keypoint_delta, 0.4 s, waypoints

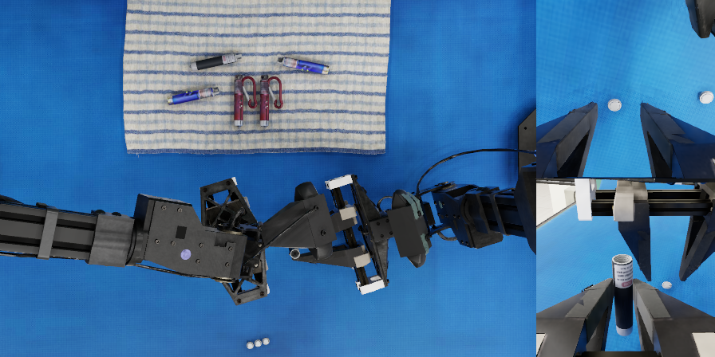R 48 800 -97, -96 2 -29, -29 0 96, 11. L -36 834 -79, 0 100 0, 29 0 -96, 28. Camera 860, 1 100 0, 100 -1 0

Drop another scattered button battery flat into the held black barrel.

R500500500497500511503500490 L496514501498500497496499506
